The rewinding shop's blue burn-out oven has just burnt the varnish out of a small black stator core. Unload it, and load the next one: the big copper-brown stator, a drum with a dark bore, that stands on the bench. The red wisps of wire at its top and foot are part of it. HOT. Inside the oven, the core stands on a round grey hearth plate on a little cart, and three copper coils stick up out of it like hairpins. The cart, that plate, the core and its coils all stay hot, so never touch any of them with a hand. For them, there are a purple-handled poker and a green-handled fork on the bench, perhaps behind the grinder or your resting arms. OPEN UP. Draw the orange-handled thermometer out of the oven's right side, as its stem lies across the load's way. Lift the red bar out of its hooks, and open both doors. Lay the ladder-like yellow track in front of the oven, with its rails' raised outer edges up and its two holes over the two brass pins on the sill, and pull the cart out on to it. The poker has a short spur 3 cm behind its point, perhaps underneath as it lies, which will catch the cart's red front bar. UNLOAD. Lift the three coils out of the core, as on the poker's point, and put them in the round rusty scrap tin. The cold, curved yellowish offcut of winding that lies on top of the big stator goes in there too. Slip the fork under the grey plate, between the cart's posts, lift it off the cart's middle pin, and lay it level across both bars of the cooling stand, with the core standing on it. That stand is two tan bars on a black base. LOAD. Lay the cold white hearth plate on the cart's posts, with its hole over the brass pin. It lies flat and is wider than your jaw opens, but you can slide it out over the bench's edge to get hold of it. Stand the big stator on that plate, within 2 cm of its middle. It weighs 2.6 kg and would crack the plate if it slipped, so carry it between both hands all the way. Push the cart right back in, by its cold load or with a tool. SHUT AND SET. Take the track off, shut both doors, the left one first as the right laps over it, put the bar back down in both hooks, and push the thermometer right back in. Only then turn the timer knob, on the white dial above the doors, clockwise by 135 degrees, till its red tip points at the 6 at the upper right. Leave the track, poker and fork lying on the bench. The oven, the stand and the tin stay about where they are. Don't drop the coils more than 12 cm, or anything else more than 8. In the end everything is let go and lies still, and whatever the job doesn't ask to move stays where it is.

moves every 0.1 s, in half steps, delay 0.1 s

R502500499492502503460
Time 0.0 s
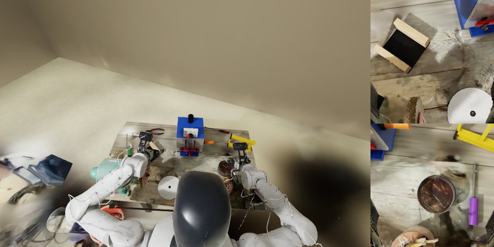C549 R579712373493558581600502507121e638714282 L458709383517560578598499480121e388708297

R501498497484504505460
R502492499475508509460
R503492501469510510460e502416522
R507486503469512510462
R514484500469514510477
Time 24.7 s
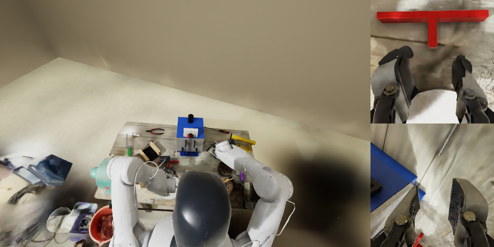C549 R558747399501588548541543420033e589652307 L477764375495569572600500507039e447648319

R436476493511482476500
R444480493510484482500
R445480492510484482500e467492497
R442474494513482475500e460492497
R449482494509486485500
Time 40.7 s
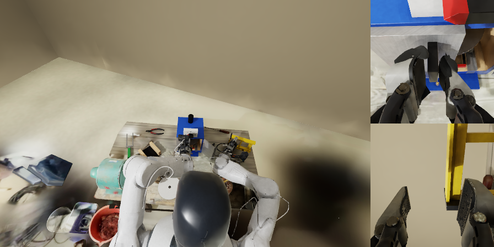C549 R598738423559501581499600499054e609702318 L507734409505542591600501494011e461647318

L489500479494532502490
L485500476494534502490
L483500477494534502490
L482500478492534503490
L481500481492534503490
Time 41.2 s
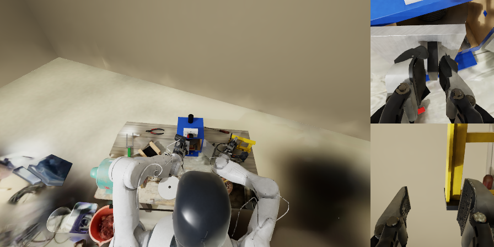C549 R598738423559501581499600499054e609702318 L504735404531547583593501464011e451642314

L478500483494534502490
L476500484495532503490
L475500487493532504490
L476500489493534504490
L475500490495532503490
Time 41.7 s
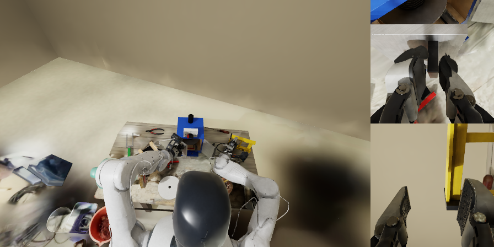C549 R598738423559501581499600499054e609702318 L500735400554553565577501436011e442640311

L474500493495532503490
L480498494497526502490
L485498498497518502490
L490498499498510501514
L496498500500502500513e487504501
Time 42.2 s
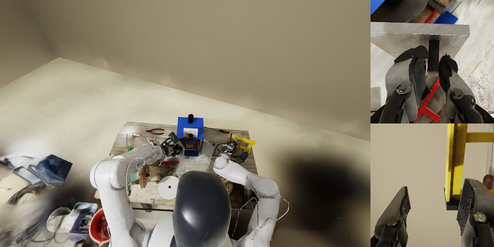C549 R598738423559501581499600499054e609702318 L496735397566557549560500420012e437642312

L498498501501500497511
hold
hold
hold
hold
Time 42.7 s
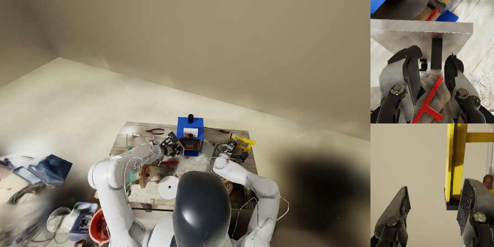C549 R598738423559501581499600499054e609702318 L495735398566557549559500420023e435642312

L499498498500490500540
L494498494500482500540
L491496486500474500540
L488496484498466501535
L498498482502464499523
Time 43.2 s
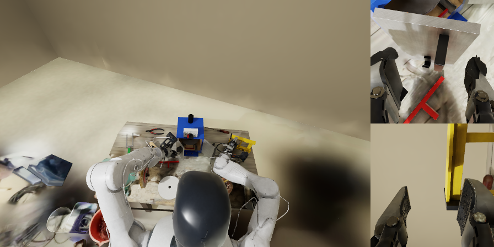C549 R598738423559501581499600499054e609702318 L493734397557556560572500431073e436640309

L506500484505466497510
L512504485505466497500
L515504490507466496500
L525504498508468497500
L529508505508468497500
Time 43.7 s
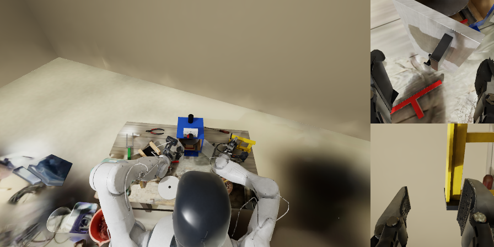C549 R598738423559501581499600499054e609702318 L493734396535550579591501460089e441638308

L531506511508468497500
L527504516508468497500
L521502522508472497500
L518504524506474498500
L508504516504478500500
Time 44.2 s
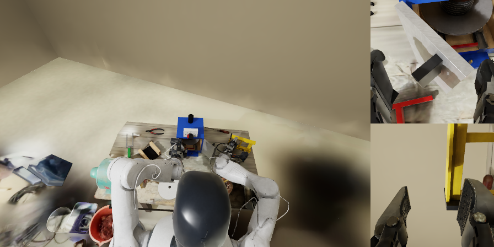C549 R598738423559501581499600499054e609702318 L497734401510544589599501489089e451642314

L503502505503484501500
L477502482496488500500
L458502460490492499500e462484484
L465500468493496500500e465486486
L458502479488504500500
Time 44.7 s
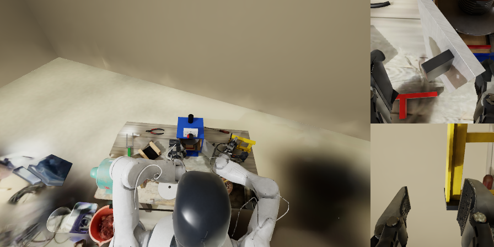C549 R598738423559501581499600499054e609702318 L492735398499545589600500501089e450643315

L441504481481510500500
L438500485484504501500
L443498496485510502500
L446500504484522501500
L433498514484522501500
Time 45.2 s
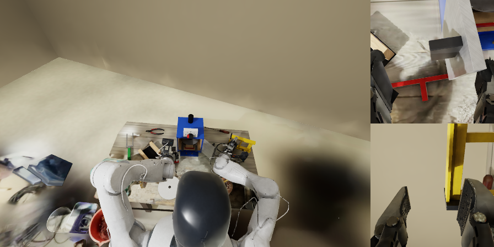C549 R598738423559501581499600499054e609702318 L482736395509558581599500489089e438638308

L439498520485522502500
L460494518492512503500
L467496519495508503500
L476500518492514503500
L471498521492512503500
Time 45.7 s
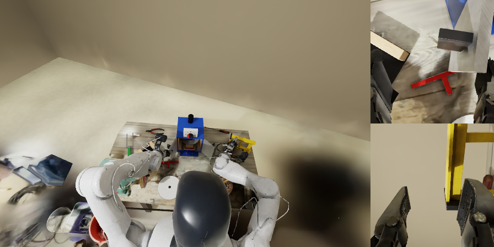C549 R598738423559501581499600499054e609702318 L472736398521567572596500472089e430637303

L476498518495508503500
L481500515497506502500
L484500512497506502500
L486500511497506502500
L488500510496504500500
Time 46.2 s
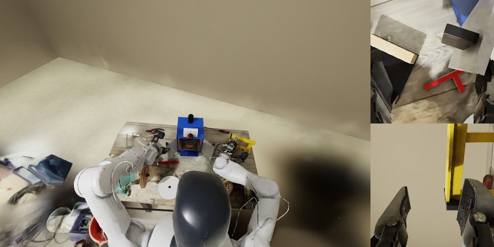C549 R598738423559501581499600499054e609702318 L468736402526570567593501463089e429638304

L486502511496504500500
L488500510498504501500
L492500505
L496502500
L496502500
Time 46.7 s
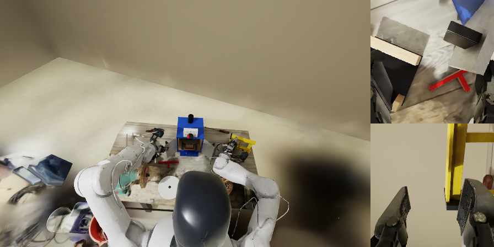C549 R598738423559501581499600499054e609702318 L466736403528571564592500460089e428639304

hold
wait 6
R507514512 L497478488
R516526521 L495456477
R522530527 L497438469507506496510
R523524528 L496434464510508494510
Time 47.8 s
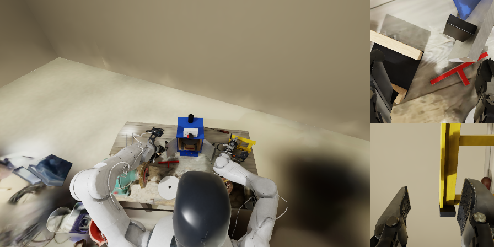C549 R600741426559501581499600500054e608704319 L465731400528571564592500460091e426637300

R515514519 L496452474508506495507
R516510521 L498456478515512490500
R518508529 L496456472523518483500
R516506518500500500460 L493452467523520481500
R507502503500500500460 L495452465523520481500
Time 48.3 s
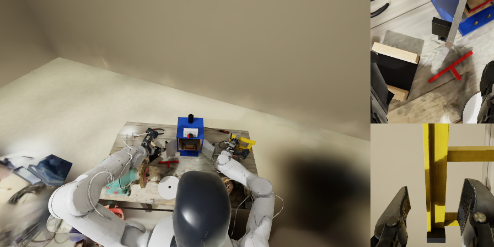C549 R605744432559501581499600500048e605708320 L464718393542559569586499449099e417636287

R500502500500500500460 L494450468526518481500
R500500500500500500477 L495454470523518483500e443532455
R500500500500500500480 L497470481514512489500e460524471
R500500500500500500480 L498472485511508488500
R500500500500500500480 L499474484512510490500
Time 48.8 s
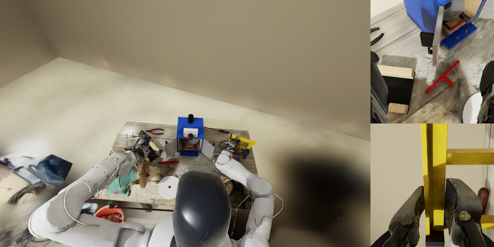C549 R605744432559501581499600500021e605708320 L463708387559539570577499436099e404641277

L498476485512508490500
L499480487509508492500
L501486490507506496500
L500486496507504496500
L500486493507504496500
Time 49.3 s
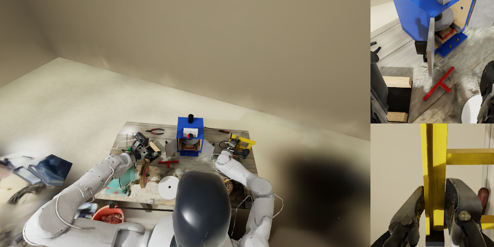C549 R605744432559501581499600500021e605708320 L462704384566530569572500431099e400645273

L500484493506504494500
L500484493506504494500
L500488493507504496500
L500492496
L502496499
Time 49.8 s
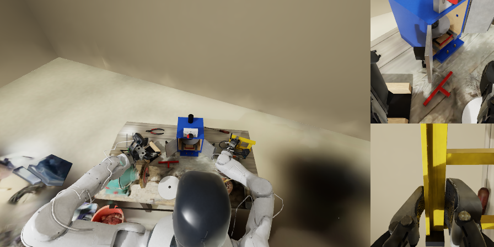C549 R605744432559501581499600500021e605708320 L462701382570524568570501428099e398646272

L502496499
L502496499
L502496499
L502498499
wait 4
R500476500
R500452500
R495438489495494496490
R489440479491490494490
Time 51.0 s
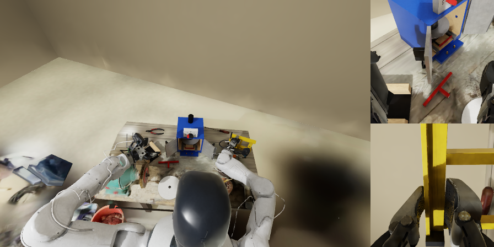C549 R604740432558502581499600497021e607705319 L462701382570523568569501428099e398647271

R480456461485484488490
R470468448480478484490
R466474443479474482490
R465472444479474482490e557470448
R465472444479474482490e551474446
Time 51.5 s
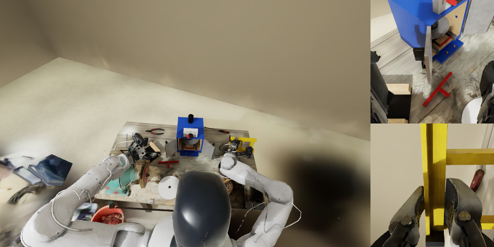C549 R597733420544511589514597481021e620694310 L462701382570523568569501428099e398647271

R463472445480474484490
R462468448479474482490
R462468448481474481490
R462466451484472482490
R461466454484472482490
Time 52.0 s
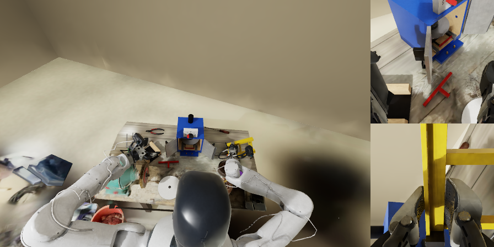C549 R587728406524525594537587468021e630687298 L462701382570523568569501428099e398647271

R459464455485474481490
R456466457485472481490e519488462
R451472456484472482490e514492470
R450474454484476482490
R465480470491484489490
